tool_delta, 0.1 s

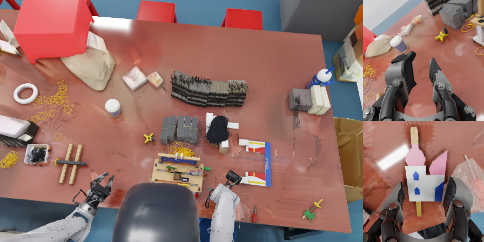R 224 1385 268, 15 97 20, 82 0 -58, 62. L -302 1225 330, 42 10 90, 77 48 -41, 19. Camera 1396, 1 90 44, 100 -1 0

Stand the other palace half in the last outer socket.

R501501500500500500459 L500500500500500500501
